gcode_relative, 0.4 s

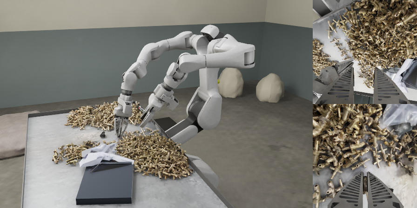R 609 105 28, 25 13 -96, 97 -6 25, 9. L 518 268 168, 41 -38 -83, 32 91 -25, 56. Camera 963 1684 804, -32 -88 -34, -94 35 0

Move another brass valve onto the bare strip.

T1 G91 G1 X-0.1 Y-0.8 Z-1.3 A0.0 B0.1 C0.2 S23.0
T2 G91 G1 X0.0 Y0.0 Z0.0 A0.0 B0.0 C0.0 S56.3
